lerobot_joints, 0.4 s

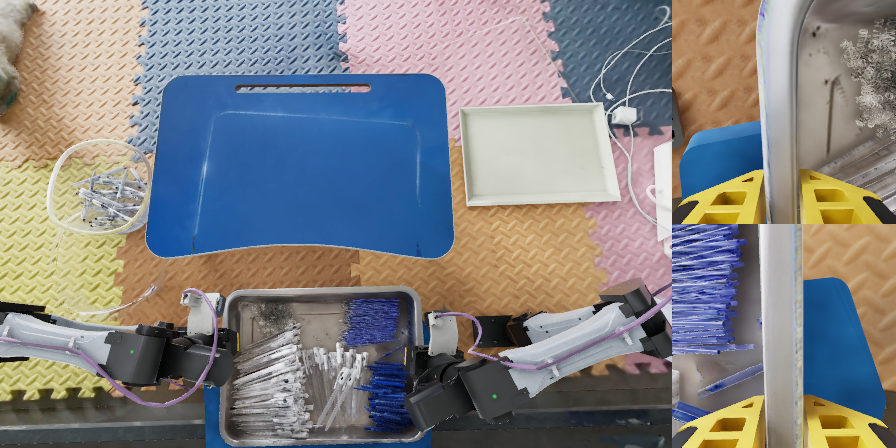R joints 112 75 62 -67 23 113, -35 -147 -69, 29 30 -91, -1 -95 -32, 14. L joints -102 52 52 -74 -12 -100, 1 229 -74, 15 -30 -94, -1 -95 30, 12. Camera -1 -11 833, 25 2 -97, -3 -100 -3
{"right_j1.pos": 112.2, "right_j2.pos": 75.2, "right_j3.pos": 62.5, "right_j4.pos": -66.7, "right_j5.pos": 22.7, "right_j6.pos": 113.3, "right_grip.pos": 15, "left_j1.pos": -101.8, "left_j2.pos": 52.1, "left_j3.pos": 51.9, "left_j4.pos": -74.2, "left_j5.pos": -12.4, "left_j6.pos": -100.4, "left_grip.pos": 13}

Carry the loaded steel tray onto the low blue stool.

{"right_j1.pos": 111.5, "right_j2.pos": 74.4, "right_j3.pos": 60.1, "right_j4.pos": -65.4, "right_j5.pos": 20.6, "right_j6.pos": 114.5, "right_grip.pos": 0, "left_j1.pos": -101.0, "left_j2.pos": 51.6, "left_j3.pos": 49.2, "left_j4.pos": -69.5, "left_j5.pos": -15.6, "left_j6.pos": -99.6, "left_grip.pos": 0}
